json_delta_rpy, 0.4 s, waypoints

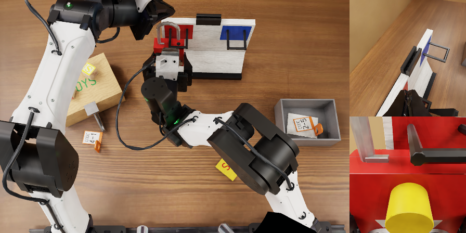R 455 38 127, 98 -8 -19, -8 -100 1, 76. L 470 35 298, 35 -81 -47, -92 -39 -1, 0. Camera 12 24 910, 33 0 -94, -2 -100 -1

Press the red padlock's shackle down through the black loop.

{"right": {"rotation": {"roll": 0.2, "pitch": 0.1, "yaw": 0.2}, "grip": 0.66}, "left": {"position": {"x": 0.2, "y": -4.1, "z": -21.5}, "rotation": {"roll": -0.3, "pitch": -0.1, "yaw": 0.8}}}
